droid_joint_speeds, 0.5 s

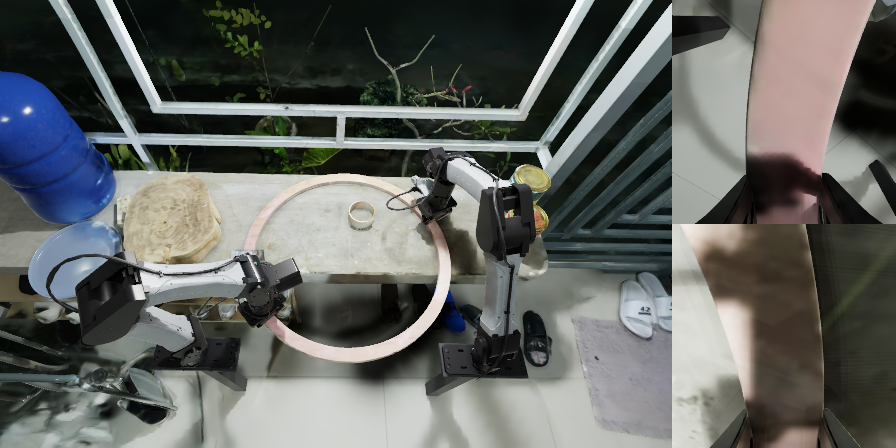R joints 12 128 100 -64 0 -14, 409 -273 25, -3 -1 -100, 43 -90 -1, 32. L joints -61 79 40 -52 0 -105, 93 191 29, -1 2 -100, 69 -72 -2, 33. Camera -196 20 931, 54 0 -84, 2 -100 2

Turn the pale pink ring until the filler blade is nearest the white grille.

[-0.03, -0.46, -0.66, 0.19, 0.00, 0.41, 0.83, 0.60, 0.05, 0.04, 0.02, 0.01, 1.07, 0.84]
